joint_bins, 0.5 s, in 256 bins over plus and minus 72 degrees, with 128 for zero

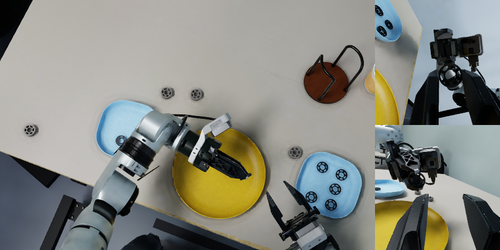R joints -7 -24 -9 8 27 -22 65, 284 -109 135, 52 83 20, 80 -56 22, 34. L joints -57 15 -9 38 -32 72 -74, 288 -34 136, -10 -99 -3, -38 1 92, 23. Camera 89 -7 1017, 27 12 -96, 41 -91 0

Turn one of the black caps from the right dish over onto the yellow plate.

106 88 140 126 114 201 119 111 139 141 106 72 147 128 152 50
